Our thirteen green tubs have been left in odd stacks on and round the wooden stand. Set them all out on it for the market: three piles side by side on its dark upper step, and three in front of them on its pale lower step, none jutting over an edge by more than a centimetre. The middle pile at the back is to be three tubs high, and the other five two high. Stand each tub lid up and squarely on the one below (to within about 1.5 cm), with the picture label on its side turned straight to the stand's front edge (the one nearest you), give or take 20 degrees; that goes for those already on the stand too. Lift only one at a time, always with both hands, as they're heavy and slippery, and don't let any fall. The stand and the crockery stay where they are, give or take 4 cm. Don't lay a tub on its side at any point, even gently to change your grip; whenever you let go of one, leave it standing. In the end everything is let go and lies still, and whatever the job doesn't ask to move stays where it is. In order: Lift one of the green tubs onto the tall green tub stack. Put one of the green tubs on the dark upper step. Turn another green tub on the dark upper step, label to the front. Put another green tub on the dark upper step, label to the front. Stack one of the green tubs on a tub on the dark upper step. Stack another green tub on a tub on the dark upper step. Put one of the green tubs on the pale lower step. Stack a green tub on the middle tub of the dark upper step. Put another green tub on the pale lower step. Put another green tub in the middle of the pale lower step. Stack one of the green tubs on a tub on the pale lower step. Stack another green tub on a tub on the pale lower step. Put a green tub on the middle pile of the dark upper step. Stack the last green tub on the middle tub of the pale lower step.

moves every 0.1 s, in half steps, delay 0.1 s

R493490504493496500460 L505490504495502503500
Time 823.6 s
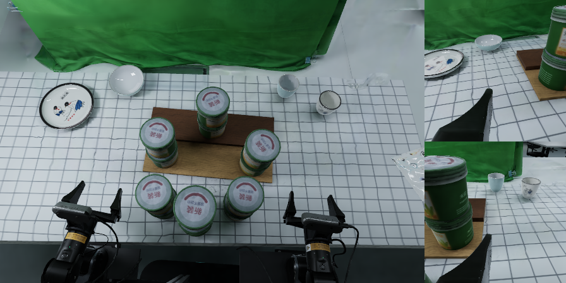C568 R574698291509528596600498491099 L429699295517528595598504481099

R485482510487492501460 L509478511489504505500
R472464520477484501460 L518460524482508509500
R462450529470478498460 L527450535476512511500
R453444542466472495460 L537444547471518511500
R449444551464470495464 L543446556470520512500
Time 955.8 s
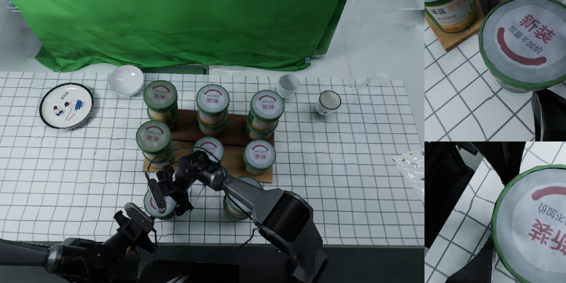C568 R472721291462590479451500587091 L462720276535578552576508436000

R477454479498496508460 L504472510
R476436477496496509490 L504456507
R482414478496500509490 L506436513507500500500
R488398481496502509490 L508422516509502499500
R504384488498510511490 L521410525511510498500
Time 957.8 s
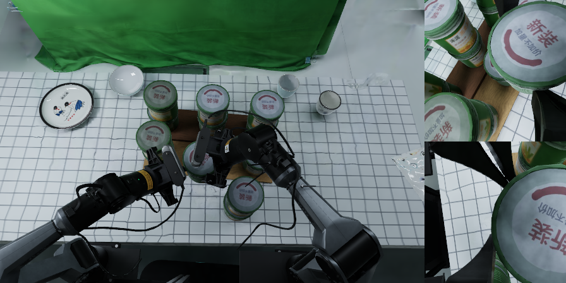C568 R504685309458590508521501598091 L487682305553573543538524411000

R553442531506548513490 L583454561512534490500
R553444531506548513490 L585456555512536490500
R551448529509548514490 L586458550511536488500
R552450526509548514490 L589462543511538488500
R554454522509548514490 L592464534510538486500
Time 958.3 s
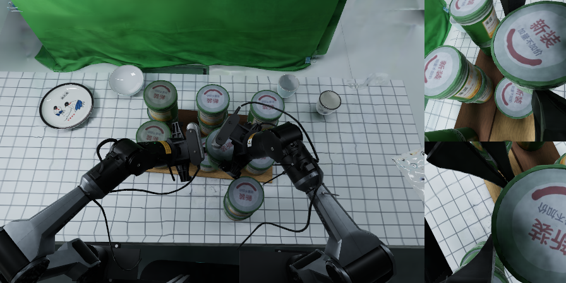C568 R520681316465591522554501584091 L502678317564570531512530405000

R554456522511548514490 L594466528509540485500
R555460520513548513490 L596468520509540485500
R555462520515548512490 L597470514508542486500
R555468520515548512490 L598476509508542486500
R555474520515548512490 L599482503506542484500
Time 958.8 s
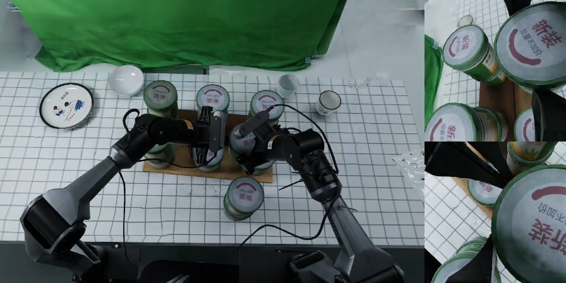C568 R534680317474591532579501561090 L518678325573567516487536408000

R547486522515544512490 L590492500506536484500
R542492525516538511490 L583500497505532485500
R525502529517526508490 L565510494501524487500
R513510532517518508490 L551518491500516488500
R501508532519510507490 L536520486498510489500
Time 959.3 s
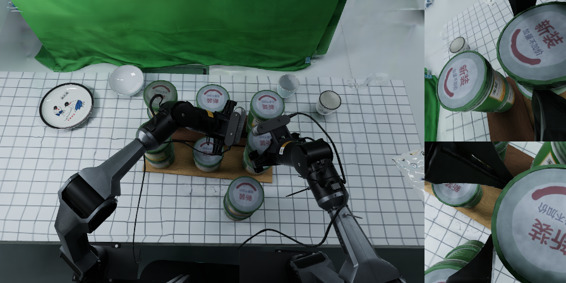C568 R543687318482591537591501542090 L529684329576564506472540413000

R495506534519506507490 L529516486498506489500
R493500533519504507490 L525512484496504490500
R492498531517502508490 L525512484496504490500
R493496526514502508490 L523508483495504492500
R495492522510502505490 L520504483493504493500
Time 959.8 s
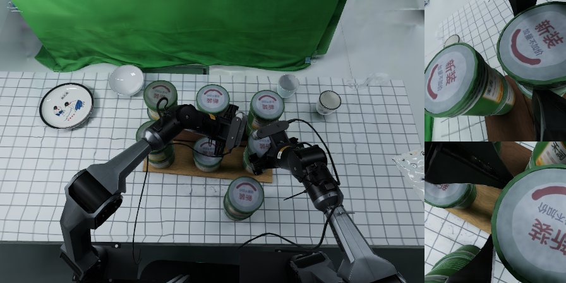C568 R544694319483591538591500541090 L530691330577564505471542414000

R498492515508502505504 L511502491492502495500
R502498511504502502500 L504506500493498497500
R504498510504502502514 L498506504493498497500
R504498510503502501509 L493504507493498497500
R510490494503502501506 L488498507
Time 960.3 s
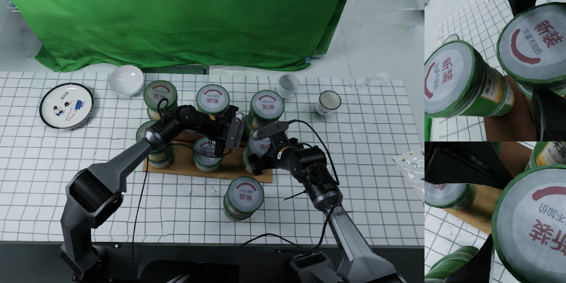C568 R544695319483590539591500541095 L530692330577563505472542414000

R516482476 L483492511
R523464457497502499500 L486472504496500500500
R527450445494502499500 L490452499
R526436448492502498500 L492430498497502502500
R522424456493502497500 L492420498495500503500
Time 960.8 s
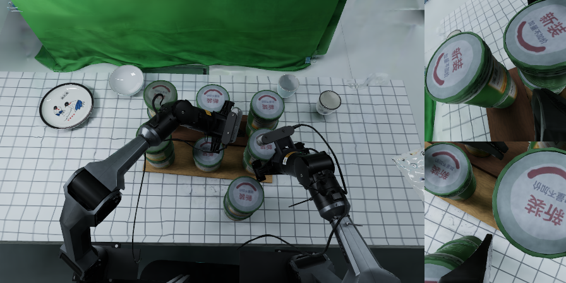C568 R547690313483591537592501540098 L527689333576564506472541413000

R514442474 L493440497
R509466485 L495466496
R508484495 L498486497
R508486497 L501490497
R506486498 L501490497
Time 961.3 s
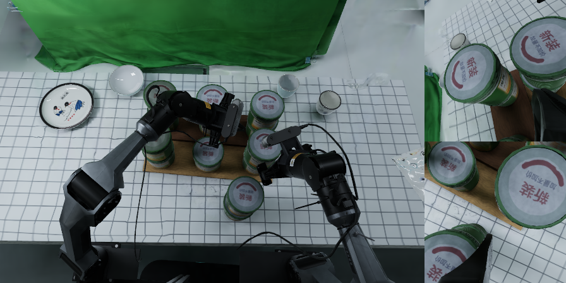C568 R548684309484593534591501541098 L526681333575566505471539413000

R506486498 L502490496
R504488500 L502494496
R504492500 L501496497
R503496501 L502496499
hold
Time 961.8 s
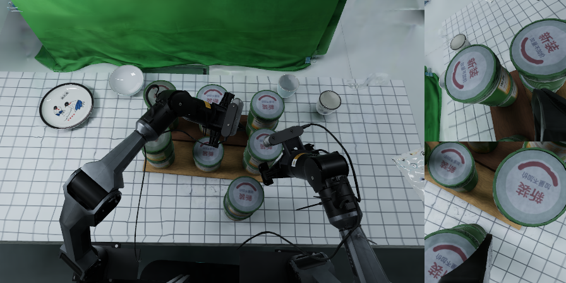C568 R549682309484592535592500540098 L526680333575566504471538412000

hold
hold
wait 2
R495498489500498504500 L494504487497496502500
R492498479500496507500 L490504473490492504500
R484498460500488512500 L478506450484486508500
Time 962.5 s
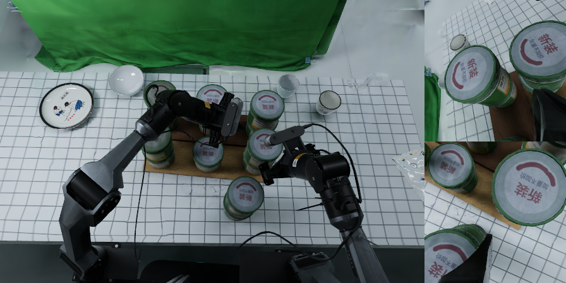C568 R549681309484592536592500540098 L525680332575566504472537411000

R479502445498482515500 L473504434480480510500
R474506436501476516500 L468504423481476512500
R473506434502474515500 L466506420480474510500
R475508445503476512500 L471506436484478508500
R476510447504472510500 L471506436484478505500
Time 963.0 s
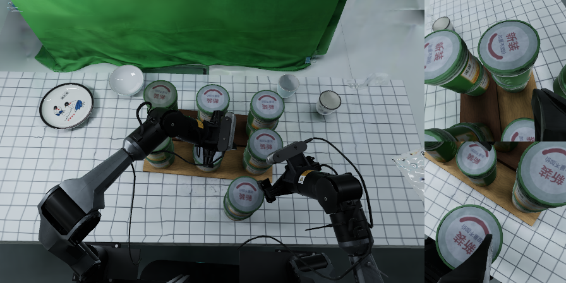C568 R546680299472589536586507550098 L519681318570572503483521404000

R475512445505468508500 L469506432484476505500
R478512450507472507500 L473506439488480503500
R479514452508470505500 L475506442489480502500
R480514458509472504500 L477506448491482501500
R481516462509472504500 L476506451493484500500
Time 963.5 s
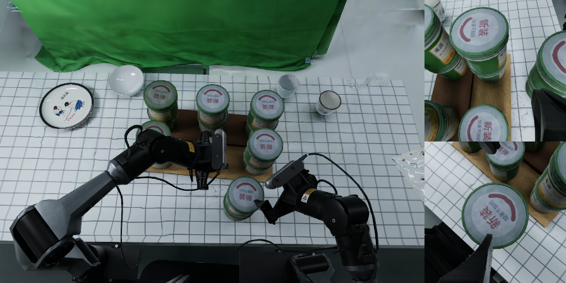C568 R542681288460585536574507567098 L513682303567574505499508400000

R486512474505480504500 L485504469497490499500
R486512478504482502500 L488502477497492499500
R487512480504484502500 L489504479497492499500
R489514479504484502500 L488504477497492499500
R488512481504486502500 L489504479500494500500
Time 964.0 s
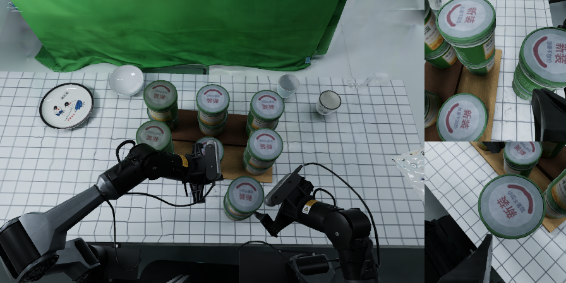C568 R541681284456582536567503575098 L510682297567574505505502400000

R489512483503488501500 L491502482502494499500
R490512485503488501500 L492502484502496499500
R489510486503488501500 L492504484500496500500
R489510486504488502500 L490504485500496500500
R488510489502490503500 L493504488
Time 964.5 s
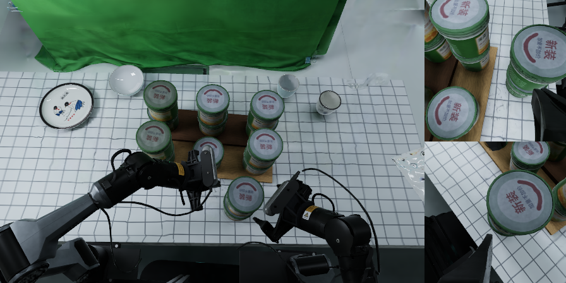C568 R540682282454581536562500579098 L509682293567574506509500400000

R490508492499492503500 L497502495
R492508495
R493506497
R495506496
R495506496
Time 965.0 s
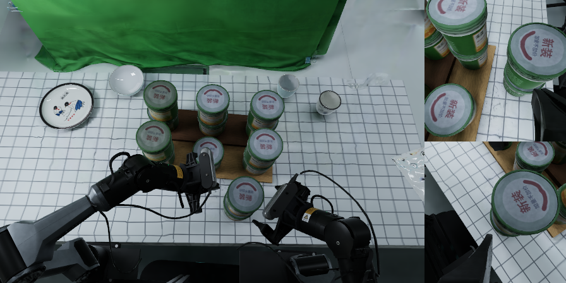C568 R539682281453580536559499581098 L508683292567574506510499401000

R495506496
R496506498
R497504499
hold
hold
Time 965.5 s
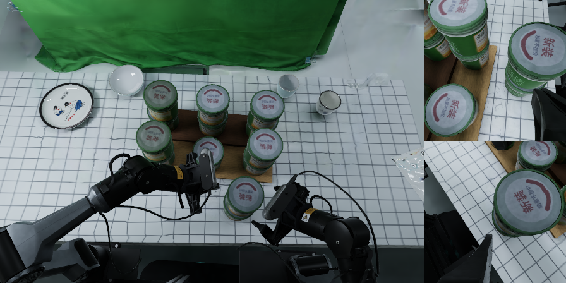C568 R539683281452580535558500581098 L508683292567574507510501401000

hold
R493516504502500503500 L503516498
R486532509505500508500 L507530496
R479542516509500511500 L510546496
R478540521512500511500 L512552497
R476530525513502509500 L515554498499500498500
R472524527513502509500 L516554499
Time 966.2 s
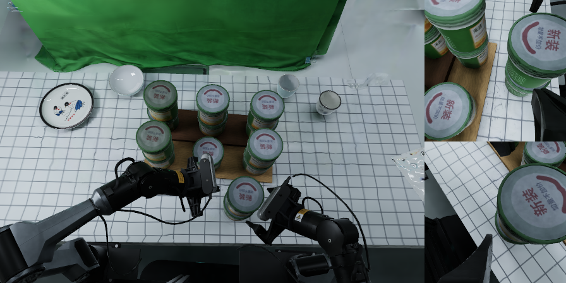C568 R535691282447577535558502582098 L509689291567573508511501401000

R472518527509502506500 L516544499
R473514529506504506500 L514536500
R476510525506504506500 L514526500
R477512519 L513522499
R486508511501500502491 L515516498
